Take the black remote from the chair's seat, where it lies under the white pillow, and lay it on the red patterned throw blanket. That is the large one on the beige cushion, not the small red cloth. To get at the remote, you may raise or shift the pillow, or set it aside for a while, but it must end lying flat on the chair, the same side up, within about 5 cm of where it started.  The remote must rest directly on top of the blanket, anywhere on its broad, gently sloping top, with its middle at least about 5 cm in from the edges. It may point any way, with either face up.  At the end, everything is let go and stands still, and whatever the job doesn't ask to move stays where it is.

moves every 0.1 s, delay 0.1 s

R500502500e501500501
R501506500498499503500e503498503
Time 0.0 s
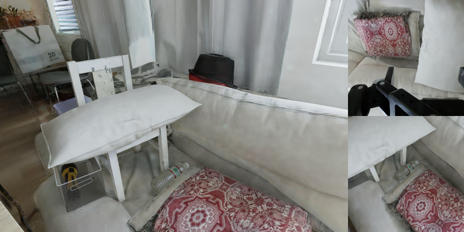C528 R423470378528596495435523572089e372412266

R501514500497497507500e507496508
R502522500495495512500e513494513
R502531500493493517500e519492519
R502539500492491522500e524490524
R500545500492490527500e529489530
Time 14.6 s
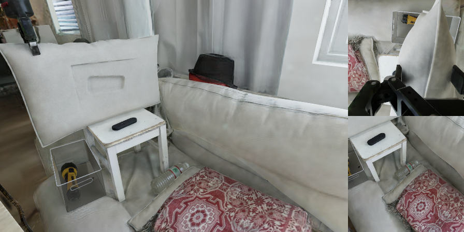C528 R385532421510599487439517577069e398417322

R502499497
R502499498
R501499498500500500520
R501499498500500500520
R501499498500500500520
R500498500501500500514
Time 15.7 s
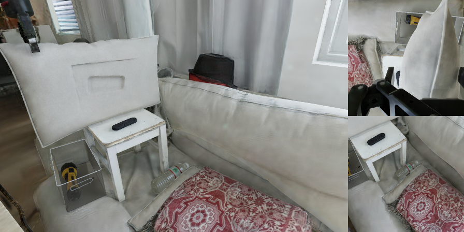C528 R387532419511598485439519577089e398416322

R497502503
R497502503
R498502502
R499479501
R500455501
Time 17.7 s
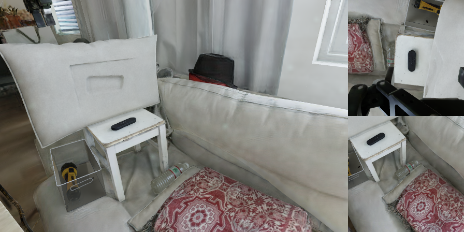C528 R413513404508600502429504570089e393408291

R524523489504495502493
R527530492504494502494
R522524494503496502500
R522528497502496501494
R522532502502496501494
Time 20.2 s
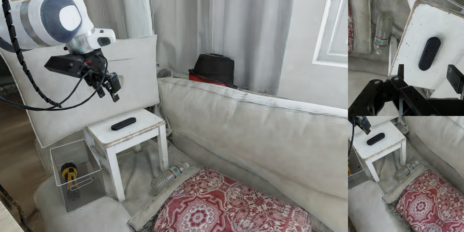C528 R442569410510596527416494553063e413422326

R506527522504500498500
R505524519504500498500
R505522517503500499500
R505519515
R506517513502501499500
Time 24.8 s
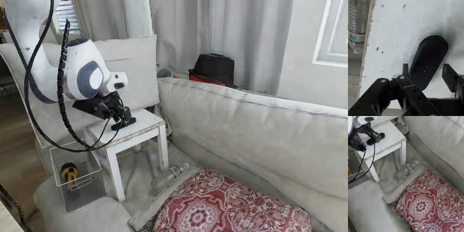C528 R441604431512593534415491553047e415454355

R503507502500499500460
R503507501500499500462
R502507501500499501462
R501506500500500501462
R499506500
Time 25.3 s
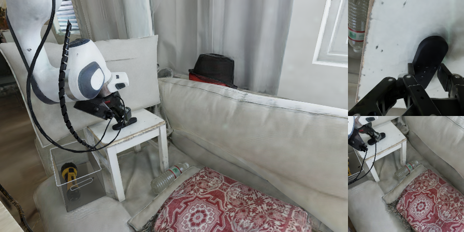C528 R443604432512593535415492552038e416455355

R498506499
R497506499
R497506499
R497506499
R497506498
R497506498
R497506498
R497506498
R497506498
R497506498
R497506498
R497506498
R497506498
R497506498
R497506498
R497506498
R503492491
R509478483
R517473472
R523468462
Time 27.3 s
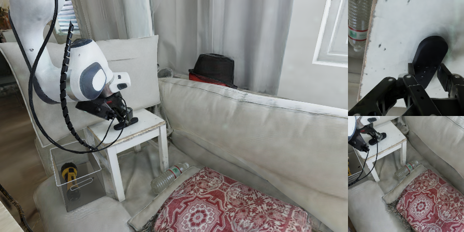C528 R445604431512593535415491552038e418454354

R521465460
R520468457
R518472455
R518476454
R510480464
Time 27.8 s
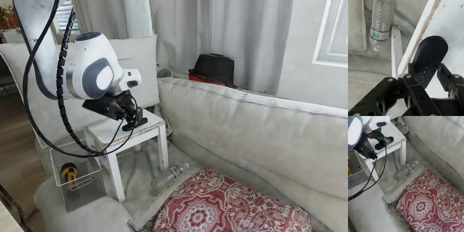C528 R456599420513593535416491554038e426449348

R511482465
R512484464500499501490
R517485461
R512485468
R514489468500501500490
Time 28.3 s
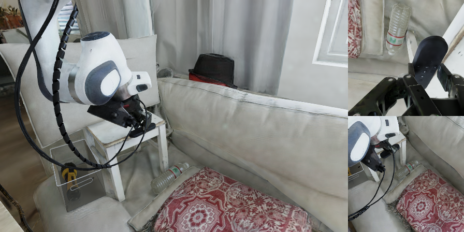C528 R465598408513593534416491554038e434446342

R515492468500502500490
R517495465501503500490
R513494472
R515500471501504501490
R517506472500505501490
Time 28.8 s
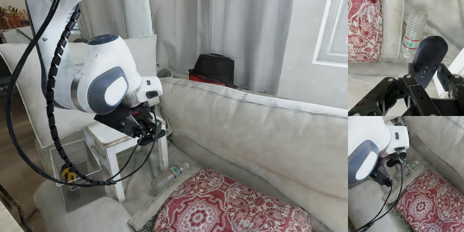C528 R475600395515593533419492558038e441447336

R519511471501506501490
R514509478501504500490
R517512478501505500490
R520514478501507500490
R526517476501508500490
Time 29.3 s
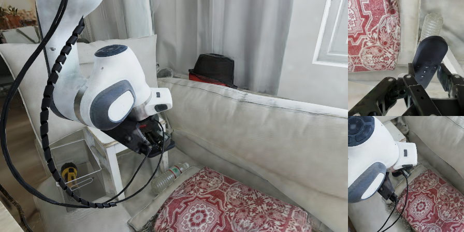C528 R482605385516593532424491565038e448451333

R521513482501507499490
R523514481501508499490
R524516480501508499490
R528518477501510500490
R523513482501508500490
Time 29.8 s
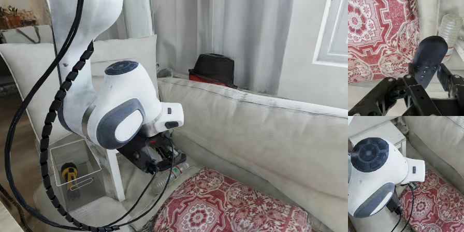C528 R490613377519593530431491572038e454457330

R524516481501508499490
R524518481501508499490
R526522480501508499490
R521517485501506499490
R520522487501505499490
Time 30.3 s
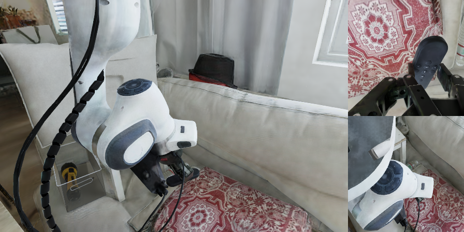C528 R499621368522593528439491578038e460465327

R520527488500503499490
R518527491
R517529493
R515527495
R513524497e510527490
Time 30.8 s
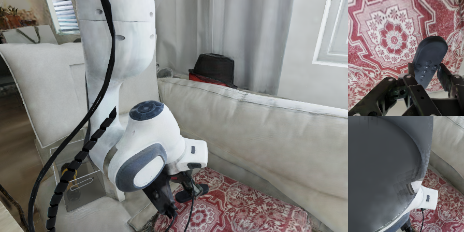C528 R505632362523593527442491581038e464476324

R511520499e508523490
R509515501
R507511503
R505508504
R504506505
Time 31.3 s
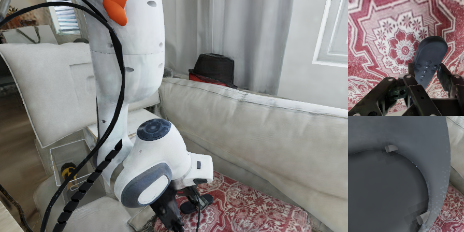C528 R507641360524593527442492581038e467485321

R503505505
R502504504
R502505504
R501504503
R501503503
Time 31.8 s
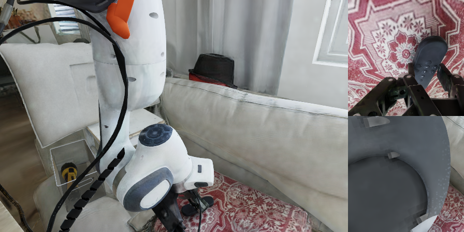C528 R508643361524593527441492581038e467488321

R500501502
R500501502
hold
hold
hold
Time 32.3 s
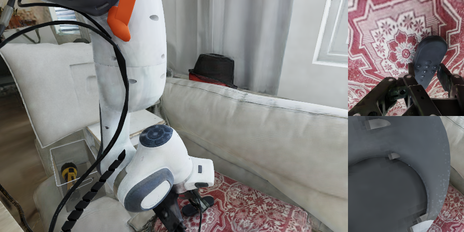C528 R508644361524593528441492581038e467488321

hold
hold
hold
hold
hold
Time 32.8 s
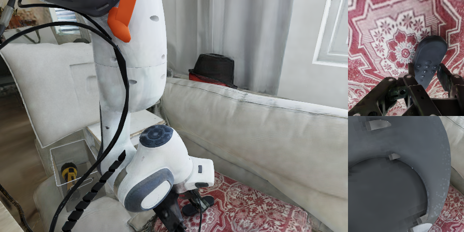C528 R508644361524593528441491581038e467489321

R499500500500500501529
R499500500500500501529
R499500500500500501529
R501498500500500500522
R502498498500500499513
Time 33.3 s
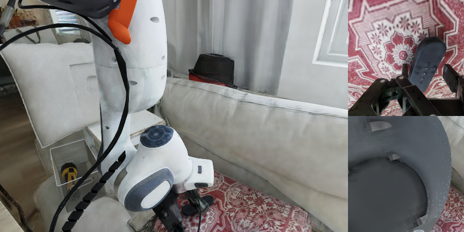C528 R508644362523593528442491581057e467489321

R502497497500500499505
R502497498
R502497499
R501497500
R501497500
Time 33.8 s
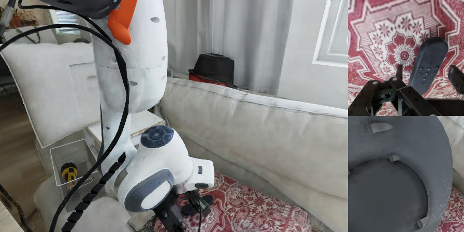C528 R508644361523593528442491581066e467489321

R501497500
R501497500
R500498500
R498475499
R495452497
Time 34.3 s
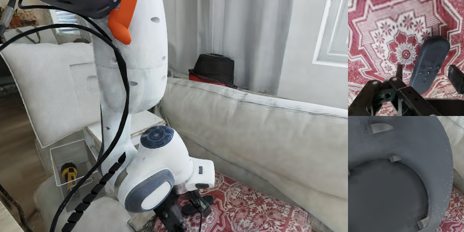C528 R509644361524593528442491581066e467487321

R485433498499500501500
R475421499498500503500
R460420503496500505500
R462441501496500505500
R454445503495501506500
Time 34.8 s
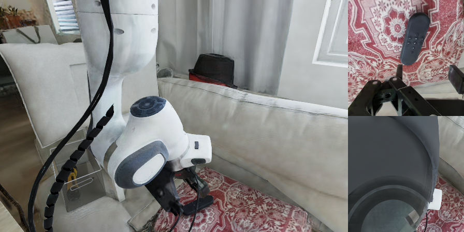C528 R506624363525592529440491580066e464470321

R451446503494501507500
R447441505494502507500
R444435507493502507506
R443431508493502507506
R442429508493502506507
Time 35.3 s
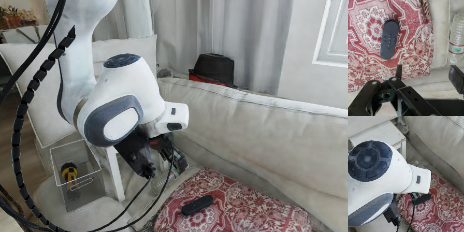C528 R493608368521594526439491579068e454452325

R442429506494502506500
R443429504494502506500
R444430503494502506500
R445430503494502506500
R445430505495502505500
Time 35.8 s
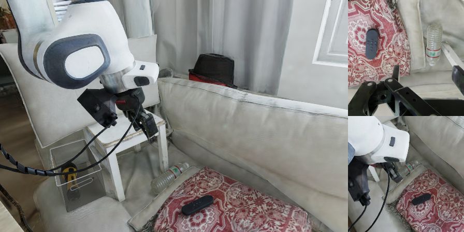C528 R473583374514597520439493579075e430427322

R445430506495501505505e426453451
R444431506496501505505e438460440
R442432507496502506506e452467431
R441431508496502507500
R445432506496501506500
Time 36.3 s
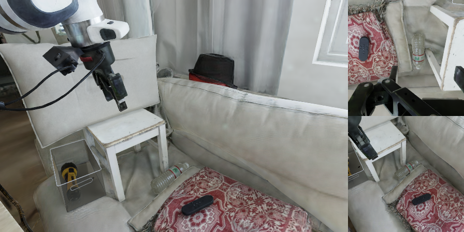C528 R454561380509599514438495579081e409412308

R449432505496501505500
R450433506496500504500
R451434508495500503500
R452434510495500503505
R453435511495501503505
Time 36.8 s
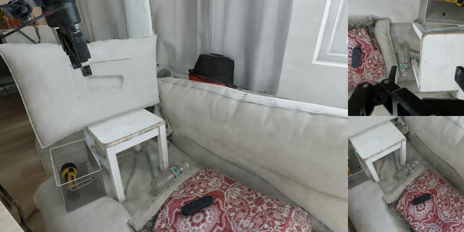C528 R435538384502599510438494578082e400408287

R450439515495501503506
R447443519495501503500
R448455522495501502500
R452466523494502502500
R455475524494502501500
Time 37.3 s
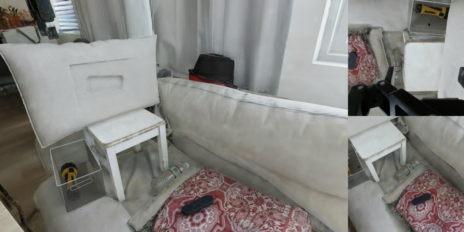C528 R418517391501600506437496577089e396408278

R468485518495502501500
R469491522495502501500
R467495525494503501500
R461496529494503500500
R467497525494502500500
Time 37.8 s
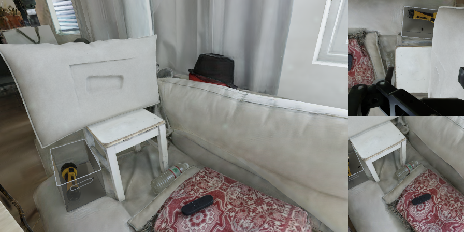C528 R406511397501600503437498577089e395407282

R466499527494502500500
R466501529494502499500
R464501531494502499500
R469502526494502499500
R473502524494502499500
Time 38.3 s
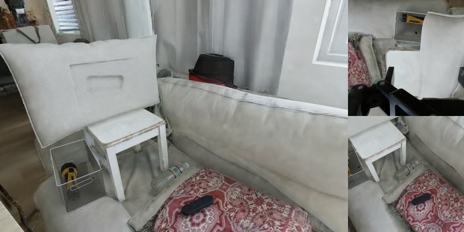C528 R393511406502600500436502577089e394408292

R478502521495502498500
R481501520495502498500
R483500517496502498500
R486500515496502497500
R488500512496502497500
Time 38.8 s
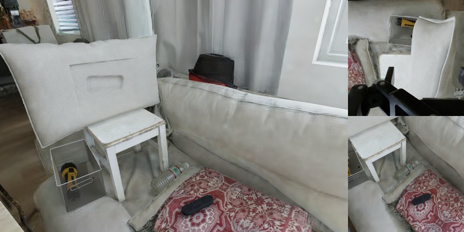C528 R385511412502600497437504577089e394409301

R490500510497502497500
R491500510497501497500
R492500509497501497500
R492500509497501497500
R494500507497501497500
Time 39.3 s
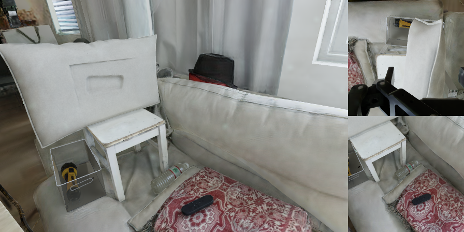C528 R382511415503600496437505578089e393410304

R496500505497501497500
R498500503497502497500
R499499503497502497500
R499499502498501497500
R499499502498501497500
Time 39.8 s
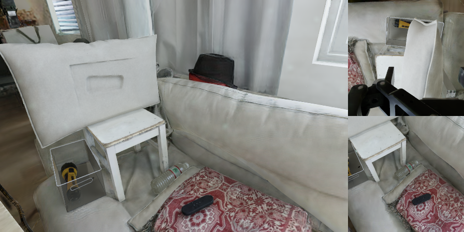C528 R381512416503600495437506578089e393410306

R499500502
hold
hold
hold
hold
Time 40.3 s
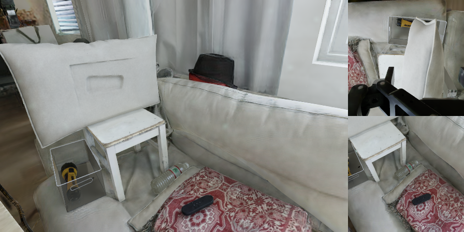C528 R381511417506600493438509578089e393411308

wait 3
R504513504
R508526510
R509531512
R509537512
R508539510
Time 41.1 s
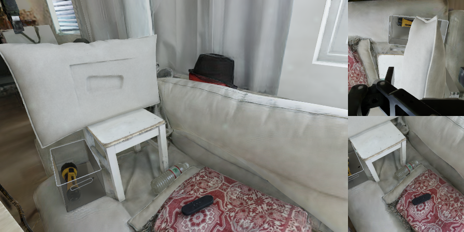C528 R382517418506599492438510578089e393412311

R507529507
R506527504
R505524502503500501500
R505522500503500501500
R505517499
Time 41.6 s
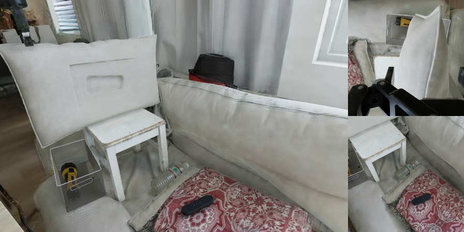C528 R382527420506599492438510578089e393414317

R505515499
R505514500
R505514500
R506514500
R506514500
